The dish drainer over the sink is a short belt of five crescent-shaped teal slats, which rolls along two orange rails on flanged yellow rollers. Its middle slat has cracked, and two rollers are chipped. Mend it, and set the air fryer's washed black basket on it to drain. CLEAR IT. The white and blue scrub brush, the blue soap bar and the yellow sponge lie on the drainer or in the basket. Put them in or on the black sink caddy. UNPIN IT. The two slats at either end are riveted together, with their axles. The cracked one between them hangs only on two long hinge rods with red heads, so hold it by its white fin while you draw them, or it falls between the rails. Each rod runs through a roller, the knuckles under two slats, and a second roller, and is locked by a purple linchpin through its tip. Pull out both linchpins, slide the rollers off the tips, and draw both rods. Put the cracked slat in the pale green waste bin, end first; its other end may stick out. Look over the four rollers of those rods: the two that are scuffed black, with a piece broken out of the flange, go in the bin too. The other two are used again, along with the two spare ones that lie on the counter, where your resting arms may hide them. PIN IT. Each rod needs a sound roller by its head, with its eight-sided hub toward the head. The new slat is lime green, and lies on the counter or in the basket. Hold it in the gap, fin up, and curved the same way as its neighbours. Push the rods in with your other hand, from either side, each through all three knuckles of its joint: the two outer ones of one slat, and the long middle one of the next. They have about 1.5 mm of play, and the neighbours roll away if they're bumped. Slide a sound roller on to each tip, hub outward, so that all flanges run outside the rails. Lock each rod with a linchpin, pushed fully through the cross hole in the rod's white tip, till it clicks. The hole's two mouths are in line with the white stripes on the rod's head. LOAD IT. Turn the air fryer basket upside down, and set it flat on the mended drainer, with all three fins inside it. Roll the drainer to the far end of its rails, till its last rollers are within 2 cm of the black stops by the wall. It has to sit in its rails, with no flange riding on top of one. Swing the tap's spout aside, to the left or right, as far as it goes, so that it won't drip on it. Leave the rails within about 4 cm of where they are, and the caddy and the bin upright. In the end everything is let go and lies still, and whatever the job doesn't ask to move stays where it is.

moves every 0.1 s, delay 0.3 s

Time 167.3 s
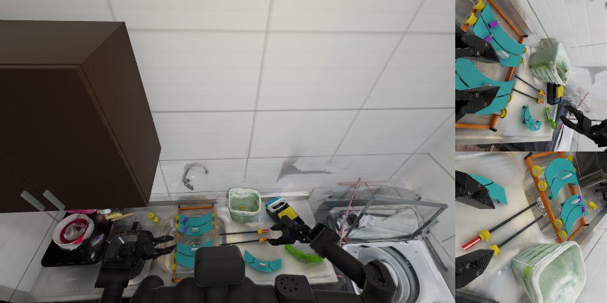C546 R570796368436573523535502594068e629702286 L438783357577547543548500413041e399752244

R518546454500475506500
R516540462500479505500
R514535467500483504500e483544518
R508520483500491502500e490527506
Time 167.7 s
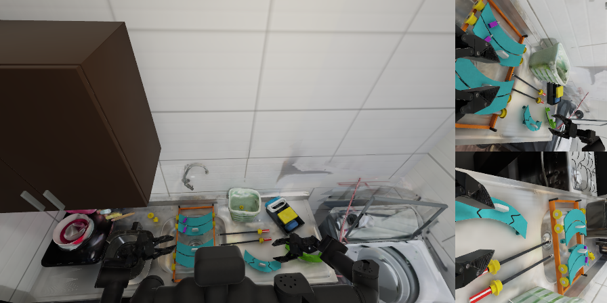C546 R575812350424565498497500600068e627712293 L438783357577547543548500412041e399752244

R503510494
R502502500
hold
hold
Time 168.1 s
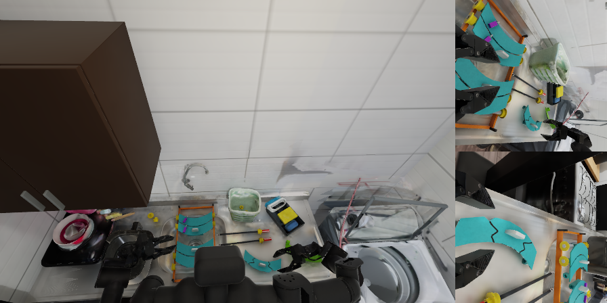C546 R577820342423562486482500598068e623724299 L438783357577547543548500412041e399752244

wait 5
R493511499
R487522498499501500500
R486526496
R491526496
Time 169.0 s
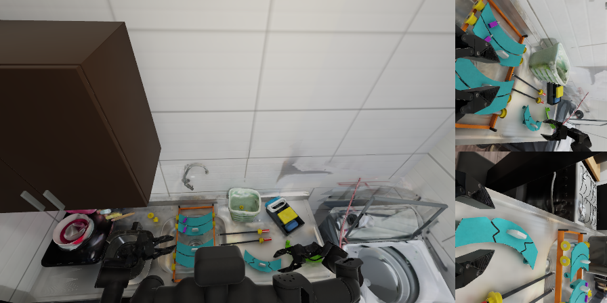C546 R577822342423563487483500598068e622726300 L438783357577547543548500412041e399752244

R496515497500500500460
R499506498500500500460
R501501499500500500460
R501501499500500500460
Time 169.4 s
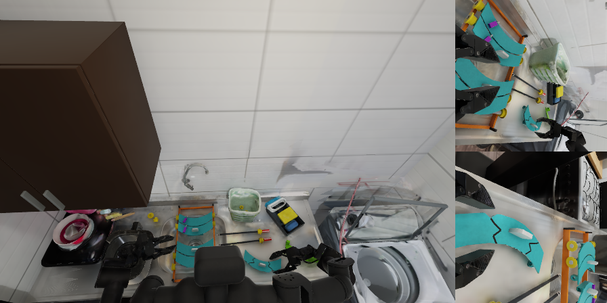C546 R573830341423562486483500599064e619731302 L438783357577547543548500412041e399752244

R501501499500500499460
R501501499499500499460
hold
hold
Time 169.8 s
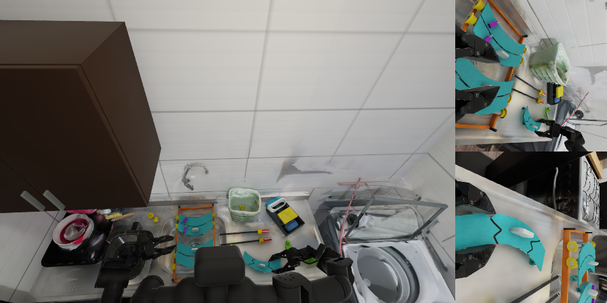C546 R573830341422562487483500599051e618732302 L438783357577547543548500412041e399752244

hold
hold
R500484500500501500490
R499466501
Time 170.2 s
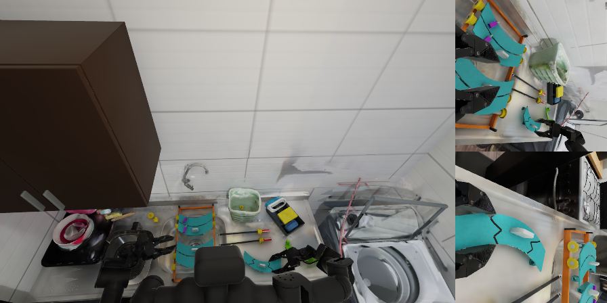C546 R573830341423562486483500599051e620729301 L438783357577547543548500412041e399752244

R495452508498508500490
R489449513495515500490
R485445515494520500490
R483443517493523499490
R482441517492524499490
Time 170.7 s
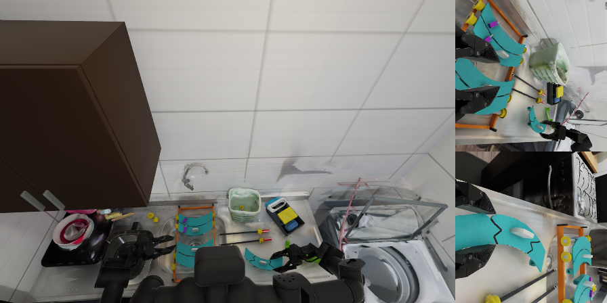C546 R573819342423563490492505600051e625719295 L438783357577547543548500412041e399752244

R481441516492524499490
R481442516492524499490
R481441516492523499490e495456476
R481443517493523499490e493461481
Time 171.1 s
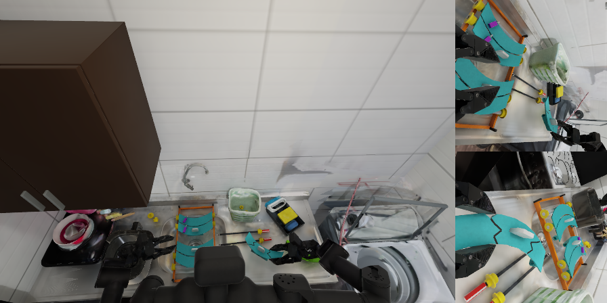C546 R567796349425565512532520593051e629697280 L438783357577547543548500412041e399752244

R481449515492522498490
R479452516491522499490
R478450521493522500490
R476455523494522500490
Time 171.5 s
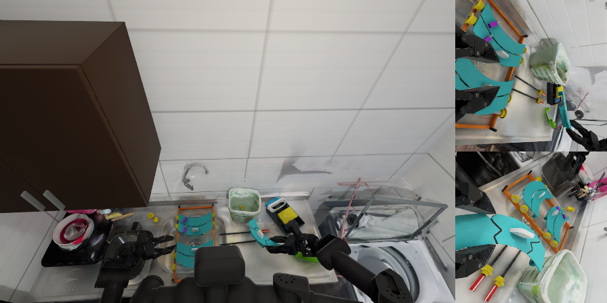C546 R560775356434569528563532571051e628683272 L438783357577547543548500412041e399752244

R475459525494522500490
R470466527494522502490
R468471530494522504490e505519533
R462482532494523506490e504535544
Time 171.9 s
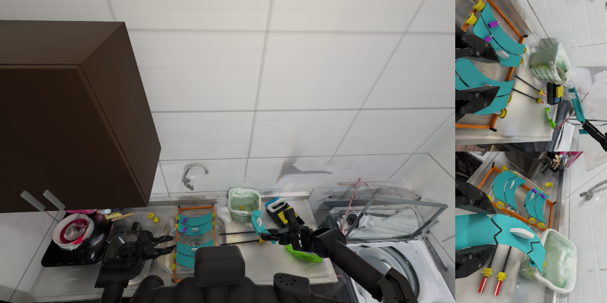C546 R553759365447574540584539539051e628683273 L438783357577547543548500412041e399752244

R459491535494523507490
R453496534494522510490
R452495536496523511490
R451494535496523511490
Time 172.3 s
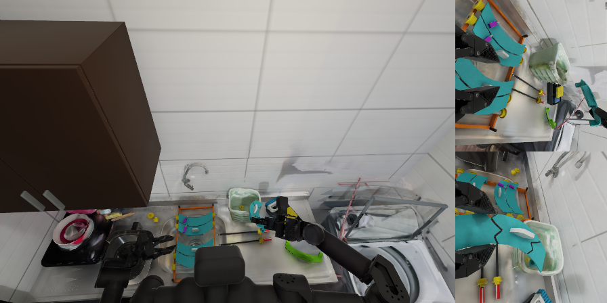C546 R543752378458576550589544507051e628693286 L438783357577547543548500412041e399752244

R450494534497522512490e446572563
R451492537498523512490e436558558
R452493536498523512490
R458493530499519510490
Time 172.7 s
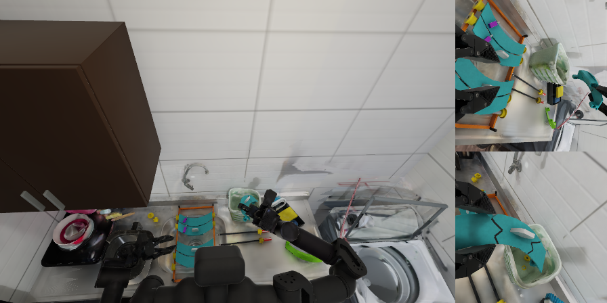C546 R525750396470574561577556470051e615724313 L438783357577547543548500412041e399752244

R465494524499515508490
R481496513500508504490e475499519
R492497504e495494508
R501497501
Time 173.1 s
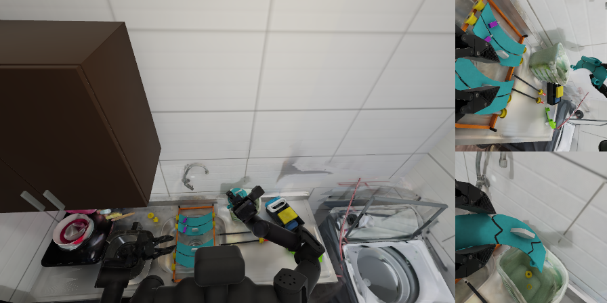C546 R510749409480572567557564448051e594738330 L438783357577547543548500412041e399752244

R501497501
R500497501
R500497501
hold
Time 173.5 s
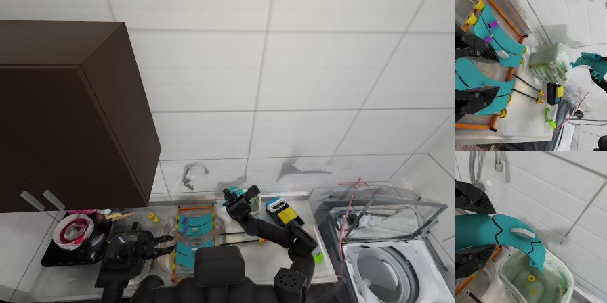C546 R508749410480571567556565448051e590738334 L438783357577547543548500412041e399752244

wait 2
R506514506495500505490
R512529511489500509490
R521543517485502510490
R521545519485501512490
R521545517486501511490e513502487
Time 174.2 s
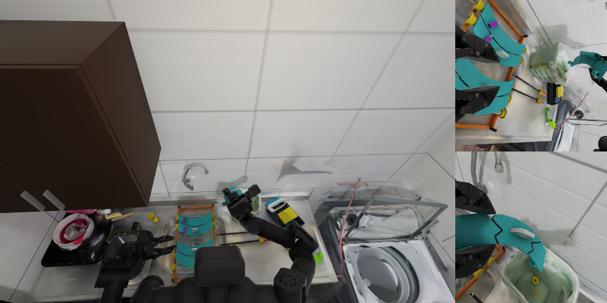C546 R509753412474574562551565444051e592738332 L438783357577547543548500412041e399752244

R521543516487502509490e509502491
R518540514488501508490
R517540513488501508490
R516536511489501507490
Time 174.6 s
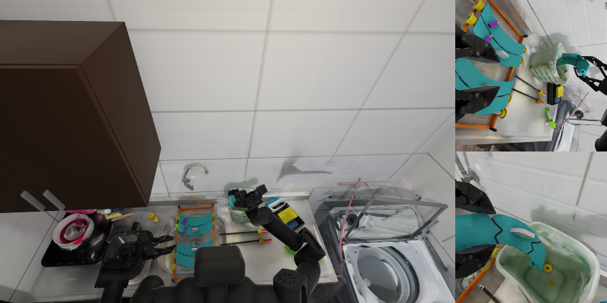C546 R516770418461580547541560431051e596740327 L438783357577547543548500412041e399752244

R514532510491501507490
R507518506495501504520
R503508502498501501520
R498501499500500500518
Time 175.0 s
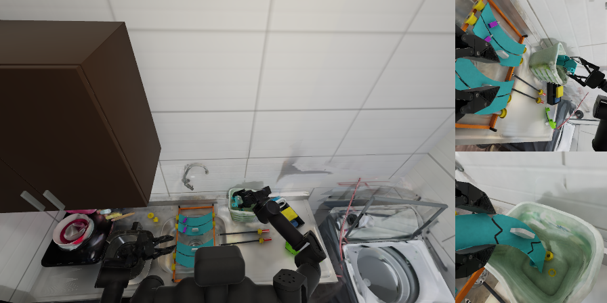C546 R521784423452580535534554423051e597741326 L438783357577547543548500412041e399752244

R499501499500500500508
hold
R499502499
R500502499
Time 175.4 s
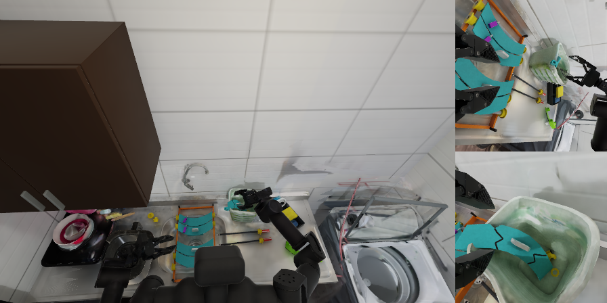C546 R522785423452580535533553422069e596741326 L438783357577547543548500412041e399752244

hold
hold
hold
hold
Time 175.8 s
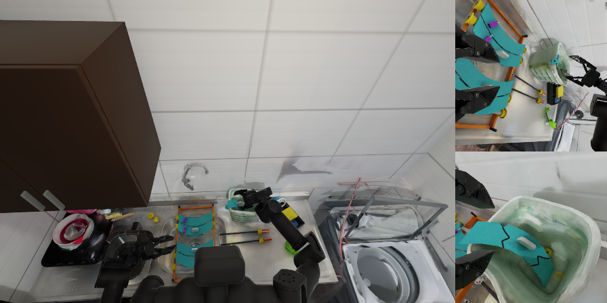C546 R522786423452581535533553422069e597741326 L438783357577547543548500412041e399752244

hold
R507484495
R515468490
R518462490501499500500
R516466490502498499500
R512478492504496498500e510497492
R508488493505493498500e507500492
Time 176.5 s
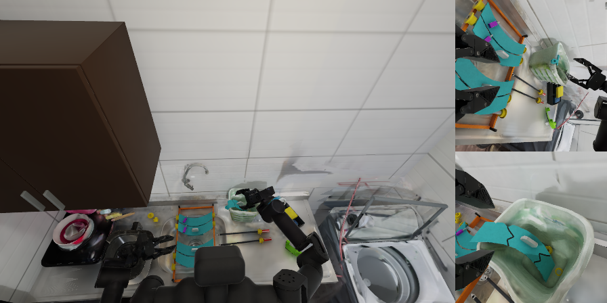C546 R526777420451581534533553422069e600739324 L438783357577547543548500412041e399752244

R508500488508486496500
R510503485513481494500
R514506484515480492500
R514507483514479492500
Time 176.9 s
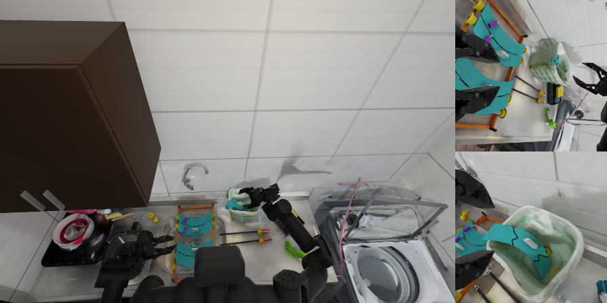C546 R529771416450579534545558432069e605737321 L438783357577547543548500412041e399752244

R513508483514478492500
R513508483515478492500
R513507483515478492500e509493491
R513507483514478492500e507495492
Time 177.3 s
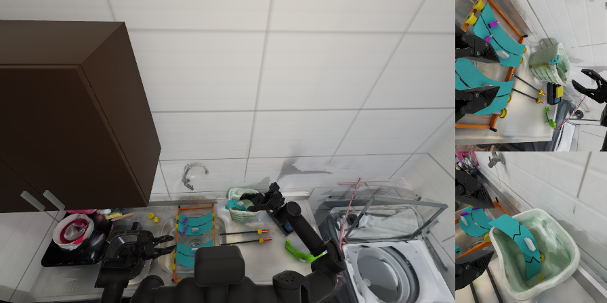C546 R533772409447577536568564464069e612733316 L438783357577547543548500412041e399752244

R512505484514479492500
R513505484515479492500
R512504483514478493500
R512505482513478492500
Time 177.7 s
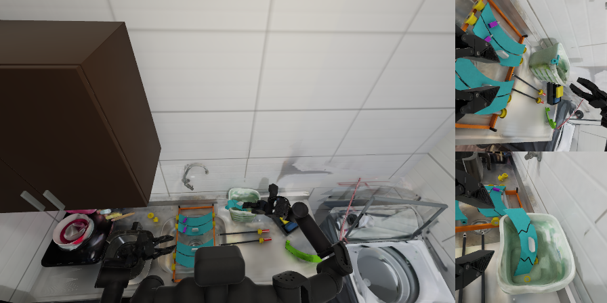C546 R538775402444576534581558503069e615729312 L438783357577547543548500412041e399752244

R513504483513478492500
R513505482512478492500
R515506481510479492500
R516507480508478491500
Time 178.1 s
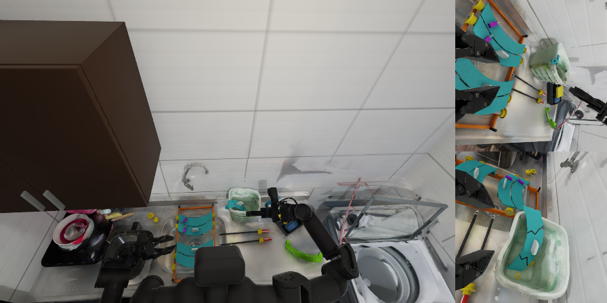C546 R543778395442575531580545540069e619726309 L438783357577547543548500412041e399752244

R520510480505479489500
R522511480503480489500
R532514480496483487500
R541518479489485483500
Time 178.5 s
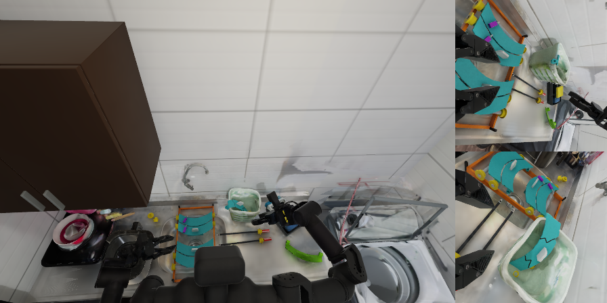C546 R550782388444580522568529568069e622721306 L438783357577547543548500412041e399752244

R546518482487487481494
R546519483486487480494
R548521482485487479486
R548521481486487479489
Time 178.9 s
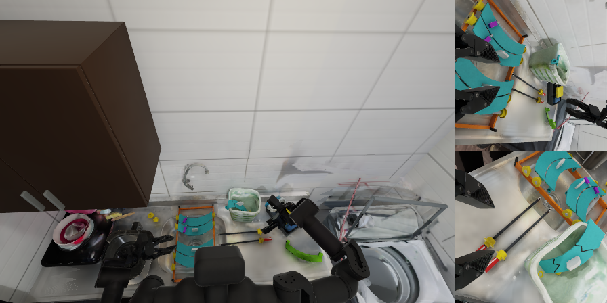C546 R567789379461592500556524579069e622716309 L438783357577547543548500412041e399752244

R550521481487487479483
R551521480486486479488
R550521480486486478486
R551521481487486477491
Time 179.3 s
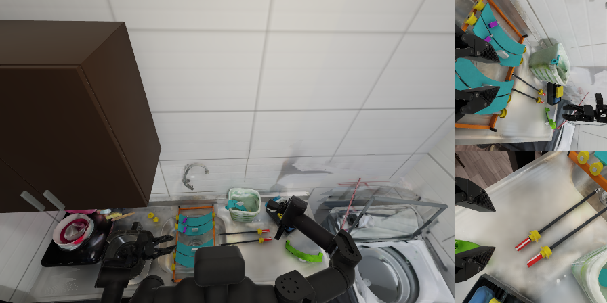C546 R587797371492597475549526583054e619713316 L438783357577547543548500412041e399752244

R550521480488486478494
R550521479488486478500
R543518482489488481500
R535515485491490484500
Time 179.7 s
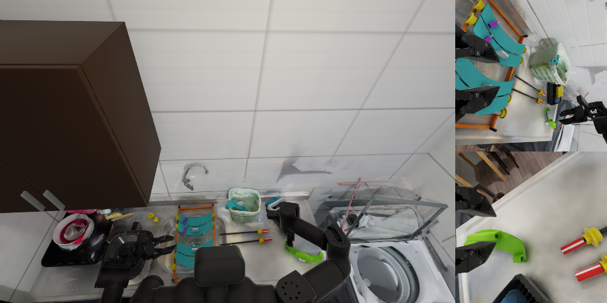C546 R608806363528587460540527587041e615713322 L438783357577547543548500412041e399752244

R519508493495495491500
R506503496498499497500e496498505
hold
R500499502
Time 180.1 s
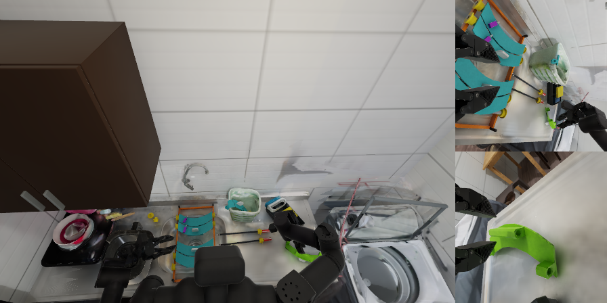C546 R621811357550574456535530589040e612715326 L438783357577547543548500412041e399752244

hold
hold
hold
hold
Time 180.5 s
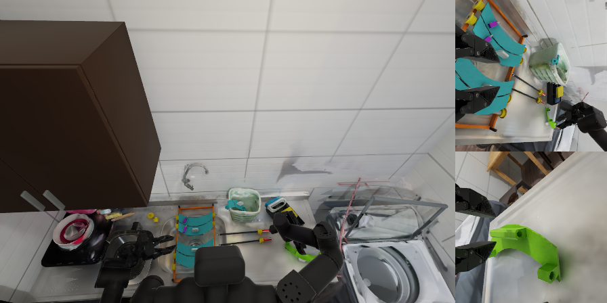C546 R622812357551573455535530589040e611715327 L438783357577547543548500412041e399752244

R502509499498499501494
R505518499495498501494
R507518496496499500494
R506514496
R507514494e497501503
R507516493e497501503
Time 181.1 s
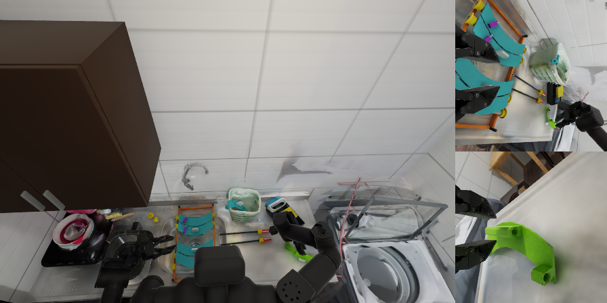C546 R624817357552572453533534588035e610717328 L438783357577547543548500412041e399752244

R506507496499500500466
R503502498499500500466
R502500499500500500475
R502501500500500500482
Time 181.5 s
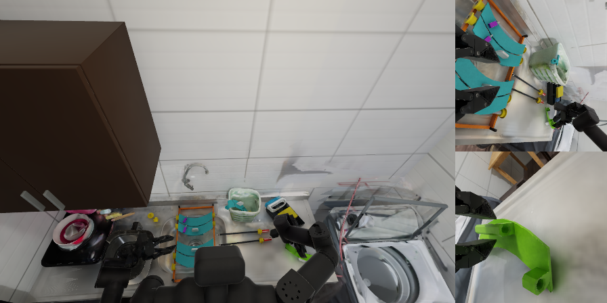C546 R625821355551572453533534588029e608718329 L438783357577547543548500412041e399752244

R501501500500500500482
R501501500500500500482
hold
hold
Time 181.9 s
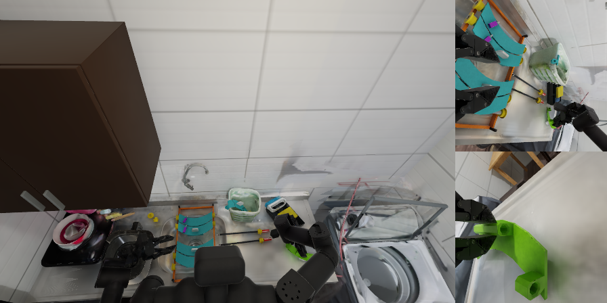C546 R626821354551572453533535588018e609718329 L438783357577547543548500412041e399752244

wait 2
R500484498
R500467497
R493463500502501503490
R486469504504502507490
R468468507506503515490
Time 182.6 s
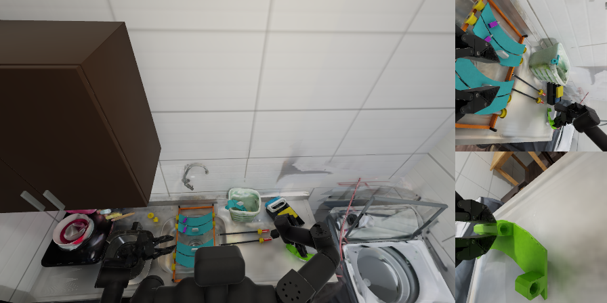C546 R626816353551571452533535588018e611715327 L438783357577547543548500412041e399752244

R454464511509504522490e519473478
R446461515511503525490e518475475
R447459517511503525490
R444463515510504525490
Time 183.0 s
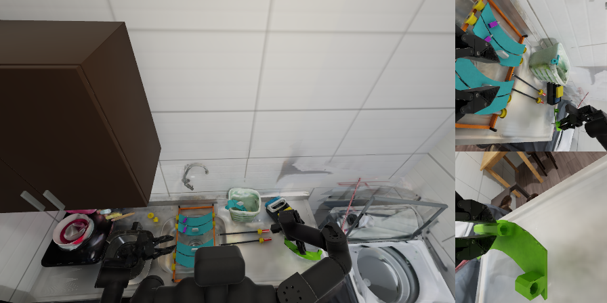C546 R614804354534583455530536589018e618707320 L438783357577547543548500412041e399752244

R444467515510504525490
R442473515509503526490
R442477515509503526490
R440484513508502525490
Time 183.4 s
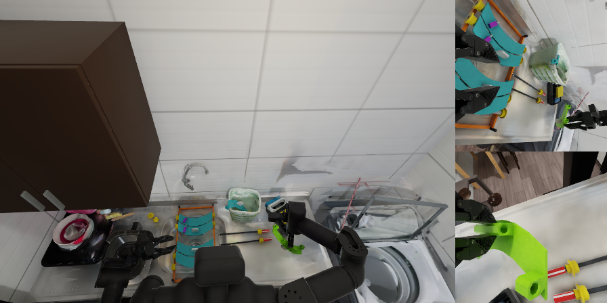C546 R591790359499594467522532592018e623701311 L438783357577547543548500412041e399752244

R439488512507502525490
R438493512505502526490
R440496513505503526490e499516501
R439498512504502526490e497520504
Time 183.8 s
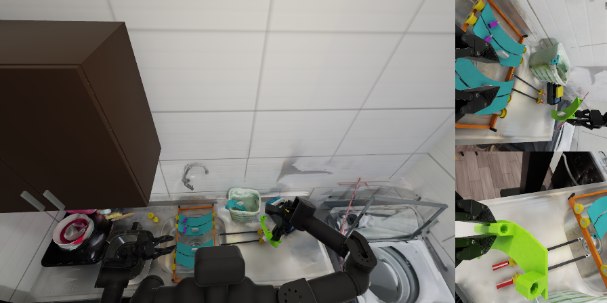C546 R564784365463590479514528595018e624702308 L438783357577547543548500412041e399752244

R437499508503501526490
R437500509503501526490 L516495512501506494500
R437499509503501527490 L532490524501511487500
R438498509502501527490 L546483537502515482500
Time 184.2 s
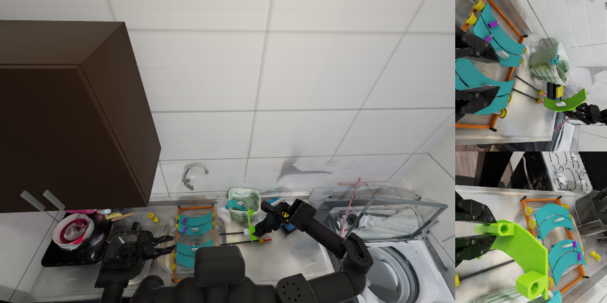C546 R539782371431571487507524597018e623708310 L438783357577547543548500412041e398753247

R439498508501500526490 L552480543502517479500
R439498508501500526490e470550517 L554478546501517478500
R439497509501500526490e463557515 L553477547500516479500
R450497507500500522490 L544479539500513482500
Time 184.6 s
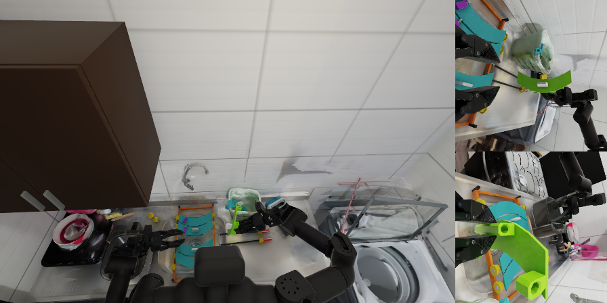C546 R516780376411545491501520598018e618718315 L453780366591530529533491406041e398758261

R460498505499500518490 L535482532499510486500
R480497505500500510490 L519489518499505493500
R493499501500500503490 L508494507501502497500
R501497502 L500498501
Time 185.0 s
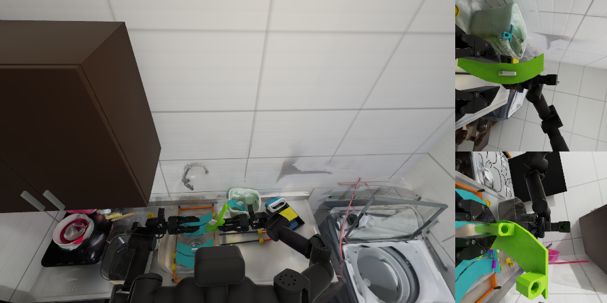C546 R492778380401511492494517598018e605736322 L473773382600502507508482402041e406766288

R501497501
R500497501
R500497501
R500497501
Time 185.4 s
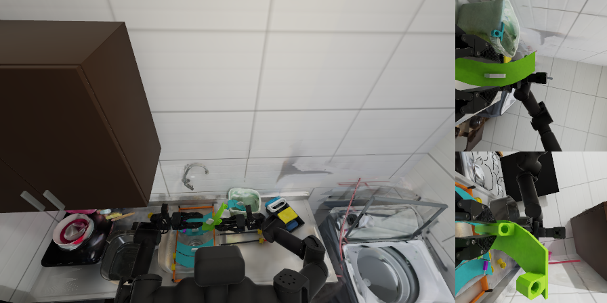C546 R491779380401508492494518598018e601739323 L475771384600500506506483402041e409766294

R500498501
hold
hold
hold
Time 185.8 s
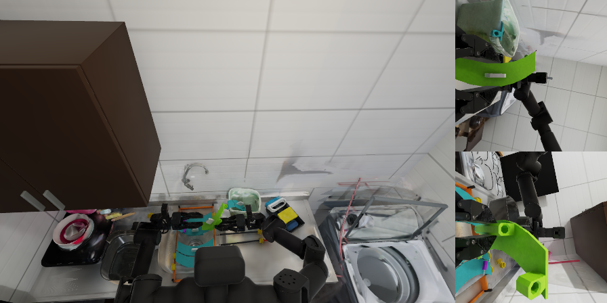C546 R491778380401508492494517598018e601739323 L475771383600500506506483402041e409766294

L511503500500499500500
L522506499
L523506498
L517503499500499501500
L516501501
L519501500
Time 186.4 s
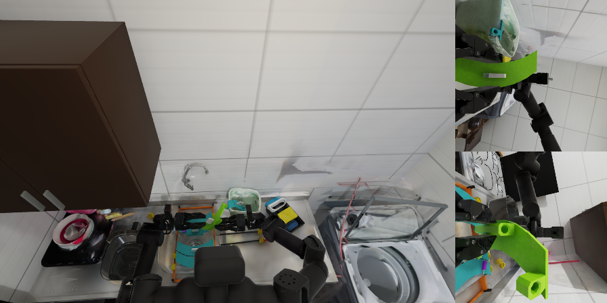C546 R491778380401508492494517598018e601739323 L481773383600499506506482402041e411767293

L513501500500500500460
L505500500500500500460
L500500501500500500470
L500501500500500500490
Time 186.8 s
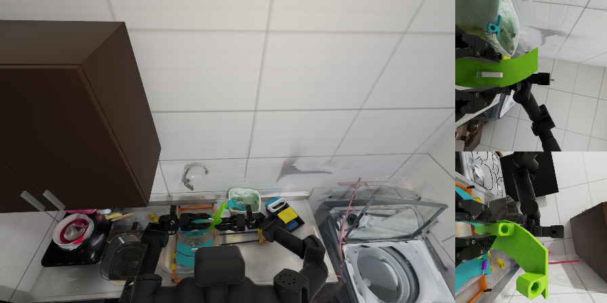C546 R491778380401508492494517598018e601739323 L487773383600500507507483402036e414768293

L500501500500500500493
L500501500500500500493
L500500500500500500493
hold
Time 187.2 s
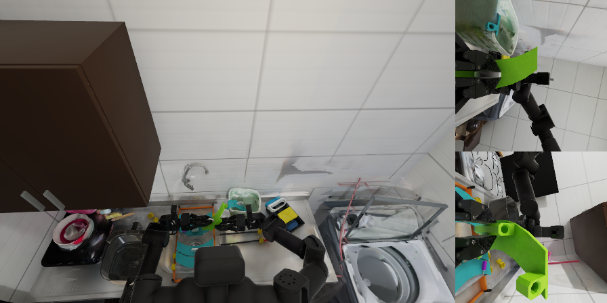C546 R491778380401508492493517598018e601739323 L487773383600500507507483402008e414769293

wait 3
R500500500500500500516
R500500500500500500516
R500500499500500500514
R500502498500500500506
R501502498
R501503499
R501502499
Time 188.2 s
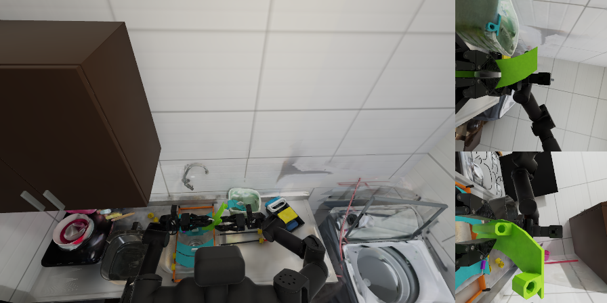C546 R490777381401508492494517598031e601739323 L487773383600500507507483402008e414769293

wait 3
L489501499500500501493
L478502497500500502493
R515500501500499499500 L477506498501500506493
R529500502 L483509498501500509493
R539509506503500493500 L485515495502502518493
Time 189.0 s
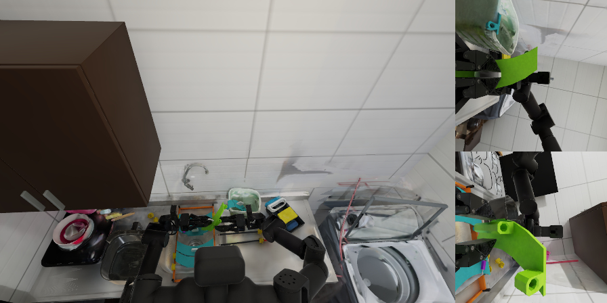C546 R491778380401508492494517598032e602739322 L484773383600501507507483402008e412768293

R539516504505499487500 L483520492503503525493
R548525503508498481500 L481522491504503527493
R555531502510497478500e519482489 L481523490504502527493
R560534503509497476500e519484486 L481524490503502528493
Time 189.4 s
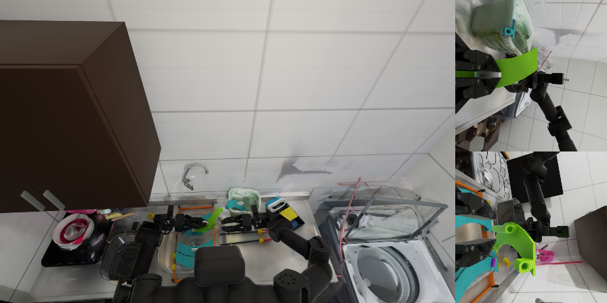C546 R504782380402518491493514599032e607735320 L477779381597523505508486401008e404764292

R558532503509498477500 L481523489503502528493
R558531503510499477500 L481522490503502527493
R559532502510500477500 L482521491503501527493
R559533501510500477500 L487522494503501521493
